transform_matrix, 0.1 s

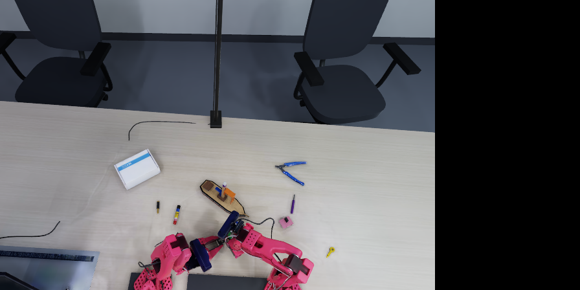R 82 -53 34, 0 -3 -100, 53 -85 2, 11. L 113 8 18, 47 -77 -43, -85 -52 0, 19. Camera -105 24 878, 57 0 -82, 4 -100 3
right matrix: 0.848 0.530 -0.003 0.082 0.530 -0.848 -0.028 -0.053 -0.017 0.022 -1.000 0.034; gripper: 0.011
left matrix: 0.220 -0.855 0.470 0.113 -0.369 -0.519 -0.771 0.008 0.903 -0.003 -0.430 0.018; gripper: 0.019

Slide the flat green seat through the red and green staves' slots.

right matrix: 0.849 0.528 -0.001 0.089 0.528 -0.849 -0.024 -0.049 -0.014 0.020 -1.000 0.036; gripper: 0.000
left matrix: 0.220 -0.856 0.468 0.113 -0.370 -0.518 -0.772 0.008 0.903 -0.003 -0.430 0.018; gripper: 0.000
